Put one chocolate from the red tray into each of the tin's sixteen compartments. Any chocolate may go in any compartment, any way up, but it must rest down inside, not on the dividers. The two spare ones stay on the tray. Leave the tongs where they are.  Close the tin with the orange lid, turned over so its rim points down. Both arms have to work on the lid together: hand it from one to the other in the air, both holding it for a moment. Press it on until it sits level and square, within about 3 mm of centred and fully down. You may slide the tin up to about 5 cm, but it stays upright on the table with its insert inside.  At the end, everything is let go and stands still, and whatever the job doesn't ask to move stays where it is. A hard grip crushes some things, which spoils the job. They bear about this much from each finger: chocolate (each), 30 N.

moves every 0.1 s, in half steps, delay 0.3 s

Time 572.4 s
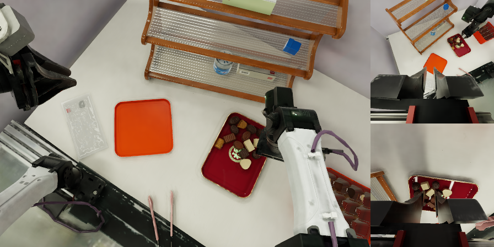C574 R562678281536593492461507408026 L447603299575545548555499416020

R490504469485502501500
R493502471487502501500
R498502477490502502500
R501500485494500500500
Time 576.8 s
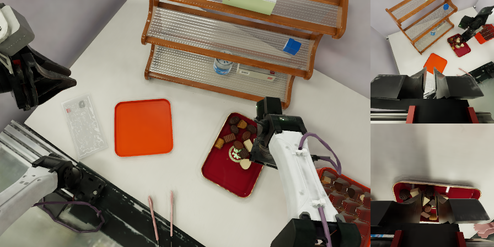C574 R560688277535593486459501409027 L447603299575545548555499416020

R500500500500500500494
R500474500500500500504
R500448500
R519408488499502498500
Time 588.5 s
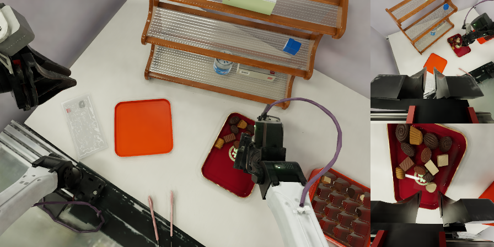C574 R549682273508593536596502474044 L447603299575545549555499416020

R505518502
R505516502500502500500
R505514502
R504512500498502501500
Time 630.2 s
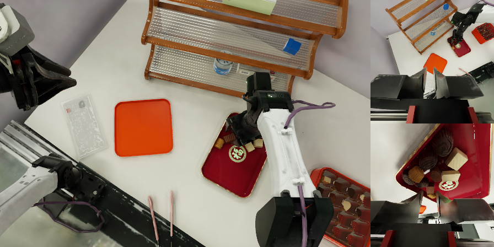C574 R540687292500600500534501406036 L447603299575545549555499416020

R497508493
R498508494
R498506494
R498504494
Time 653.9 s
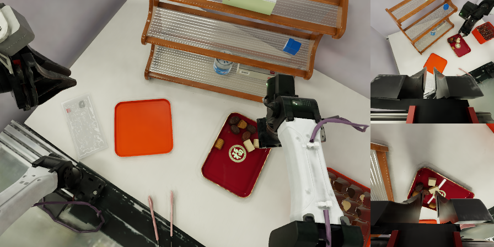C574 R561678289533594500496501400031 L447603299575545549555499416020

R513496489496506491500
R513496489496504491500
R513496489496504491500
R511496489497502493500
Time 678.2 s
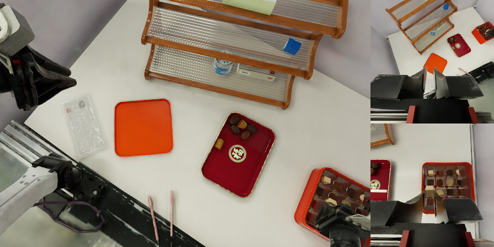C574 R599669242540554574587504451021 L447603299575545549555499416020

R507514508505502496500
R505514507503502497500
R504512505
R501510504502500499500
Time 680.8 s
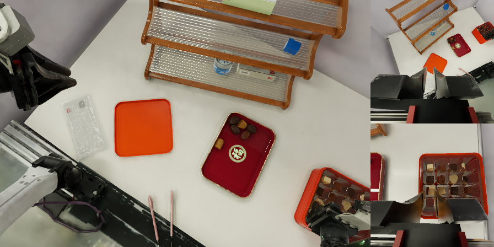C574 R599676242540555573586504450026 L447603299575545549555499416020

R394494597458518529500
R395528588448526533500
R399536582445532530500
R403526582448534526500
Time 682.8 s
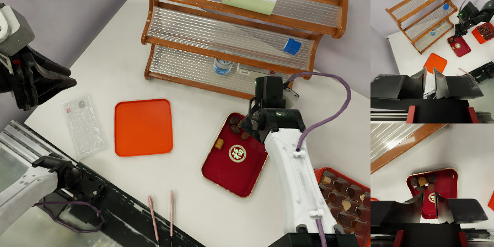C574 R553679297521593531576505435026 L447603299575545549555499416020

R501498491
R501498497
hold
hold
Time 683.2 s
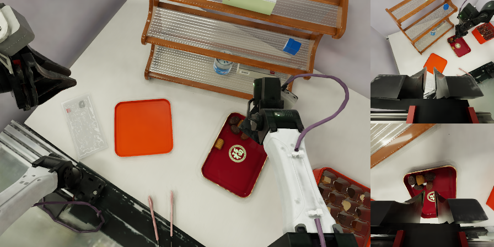C574 R553679295522593528576502435026 L447603299575545549555499416020

hold
hold
hold
hold
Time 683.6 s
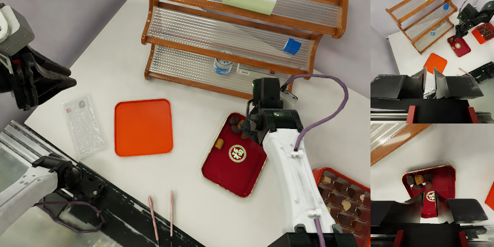C574 R553679294523593527576500435026 L447603299575545549555499416020

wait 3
R502506510504502500506
R502514516507504502506
R502524516507504502505
R502534512
R502538506
R502540506500502500500
R502538506
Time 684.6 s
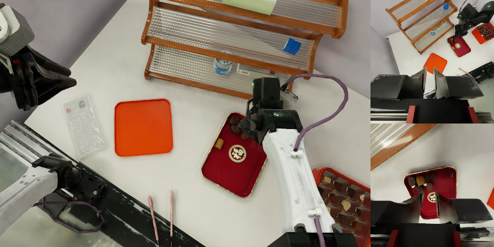C574 R553680295523593529575502434031 L447603299575545549555499416020

R503540503
R504540499496502500500
R503538497
R503534497
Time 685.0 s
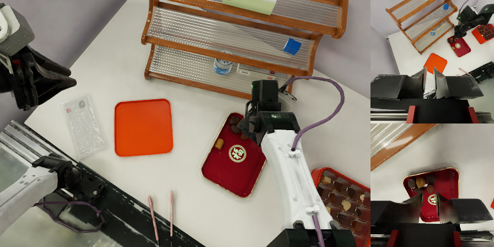C574 R553682296523592530574503433031 L447603299575545549555499416020

R503532497496500500500
R503528497
R502524499
R502522499
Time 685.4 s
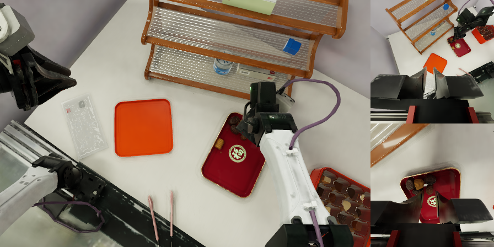C574 R553685295523593529574502433031 L447603299575545549555499416020

R502520499
R502520499
R502520499
R502518499
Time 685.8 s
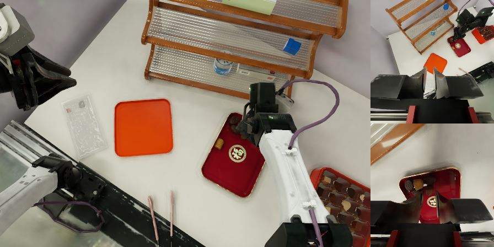C574 R553686295523593528574502433031 L447603299575545549555499416020

R502514499
R502506499
hold
hold
hold
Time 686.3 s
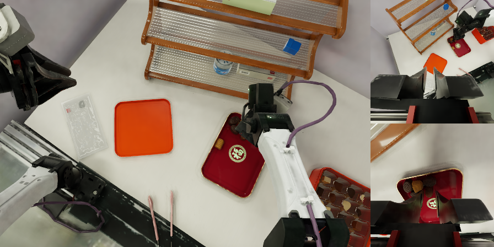C574 R553688295523593527574501433031 L447603299575545549555499416020

R502500499500500500494
R502498499500500500494
R502498499500500500488
R502498499500500500488
R502498499500500500489
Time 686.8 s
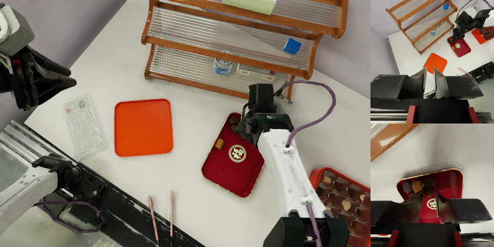C574 R553689295523593527574501433028 L447603299575545549555499416020

R502498499500500500491
R502498499500500500494
R502498499500500500494
R500474500500500500504
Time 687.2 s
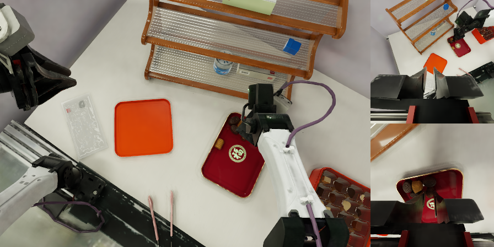C574 R553689295523593527574501433021 L447603299575545549555499416020

R500452500
R511412485500498500500
R527374475
R558368444504494500500
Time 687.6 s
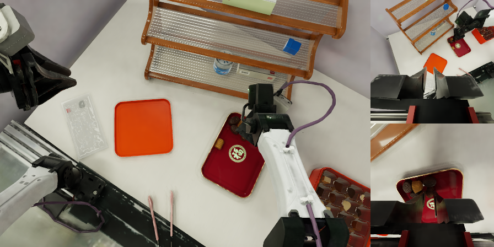C574 R553689295523593527574501433021 L447603299575545549555499416020

R587374415509492501500
R608398390509490501500
R610430374503486503500
R603452383503482503500
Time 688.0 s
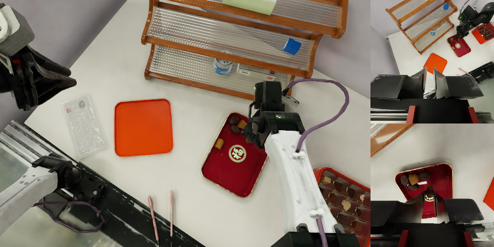C574 R557678290524594525575499434021 L447603299575545549555499416020

R596462392504478505500
R596464392506478504500
R597462396508476503500
R596464394510476503500
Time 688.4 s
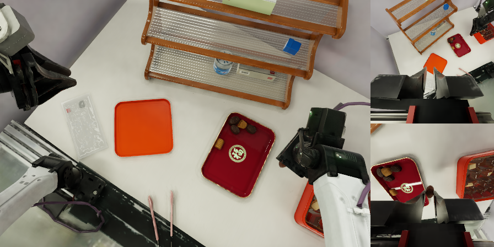C574 R575668269524594525575498434021 L447603299575545549555499416020

R596468394510474503500
R594476393510472503500
R593482391507472502500
R589486391508470503500
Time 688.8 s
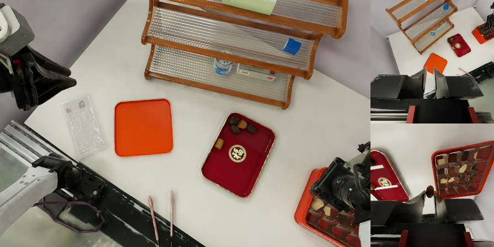C574 R593665250522594525577499436021 L447603299575545549555499416020

R587488392508470503500
R572504410508472503500
R561520431508474503500
R537534473510476503500
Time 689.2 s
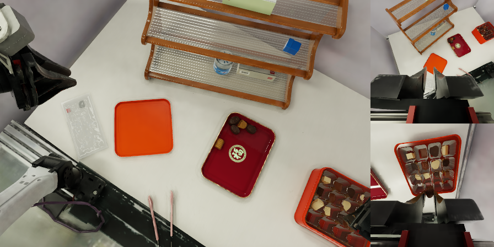C574 R611664231521594526579499439021 L447603299575545549555499416020

R519540499510480503500
R506526517513484499500
R503512520513488499500
R502502523513490499500
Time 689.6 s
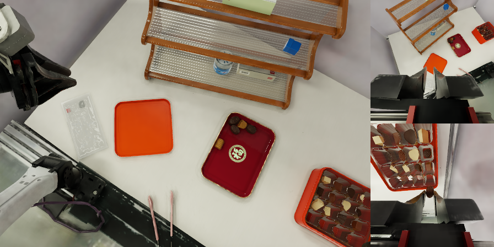C574 R620668216518595526582500443021 L447603299575545549555499416020

R502498521511492500500
R499498520511494500500
R498498518510496503500
R498500516510496503500
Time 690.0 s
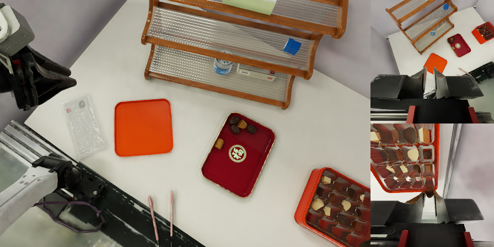C574 R621670217517595527585500447021 L447603299575545549555499416020

R498500511505498502500
R498500507
hold
hold
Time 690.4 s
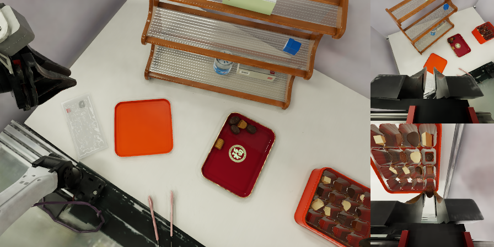C574 R621670218516594531585502448021 L447603299575545549555499416020

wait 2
R511508502500500496500
R519518505503500492500
R517528504502500493500
R507536502
R502536499500500500500
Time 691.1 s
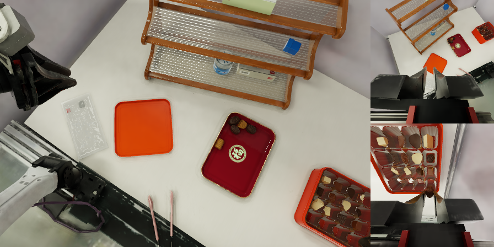C574 R621671219516593532586503449021 L447603299575545549555499416020

R499532498
R499526498
R497522497500500500500
R497516497499500503500
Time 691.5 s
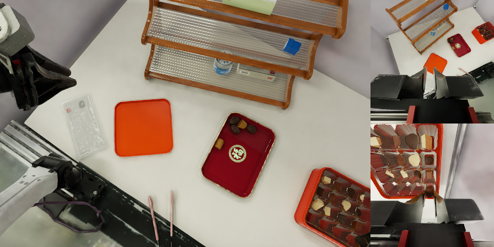C574 R622676219517593533586502449021 L447603299575545549555499416020

R497514497
R497510497
R497506497
R497504497
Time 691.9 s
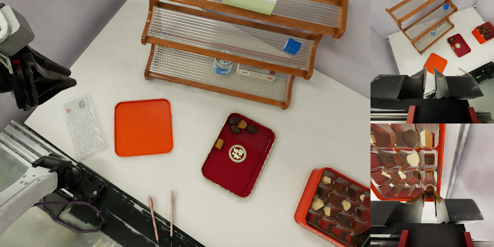C574 R621679219517593532586503449021 L447603299575545549555499416020

R497502497
R497502497
R497502497
R497502497
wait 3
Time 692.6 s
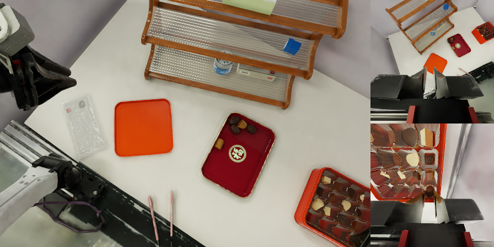C574 R621680219516593532586503449021 L447603299575545549555499416020

hold
R502496499499500498514
R502496499500500500506
R500486500
R500474500499500498495
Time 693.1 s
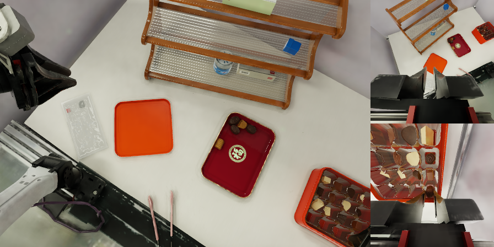C574 R621680219515593532586503449022 L447603299575545549555499416020

R499452503
R499428503
R476408526501490497500
R448398550502478495500
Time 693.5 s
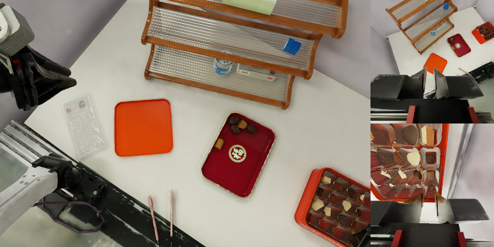C574 R620680219515594532586504449027 L447603299575545549555499416020

R407424575501458497500
R375450593498442501500
R364474597498434501500
R360488593497432503500
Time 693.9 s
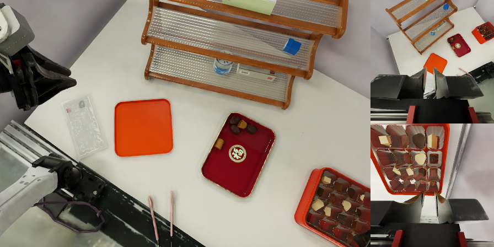C574 R617671222515593533588503453027 L447603299575545549555499416020

R360496586497432503500
R362496586497432503500
R362498586499432503500
R362498587498432501500
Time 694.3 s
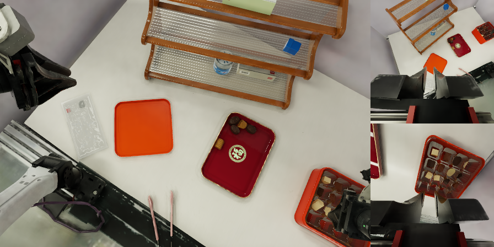C574 R598666239504593537599502486027 L447603299575545549555499416020

R366500590498432501500
R372498596498432501500
R375496599500432500500
R374494600501430502500
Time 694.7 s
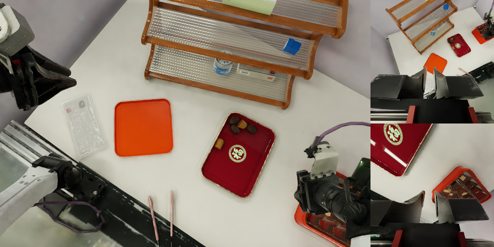C574 R577667252490593535598503522027 L447603299575545549555499416020

R370496597501430502500
R369498593501428502500
R367502590498428501500
R368506585498428501500
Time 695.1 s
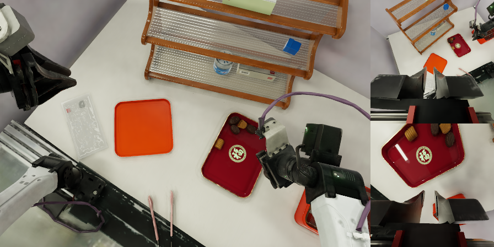C574 R557668268478593529584503555027 L447603299575545549555499416020

R388526571498444501500
R408546550496462501500
R445554519494480500500
R470548512498490501500
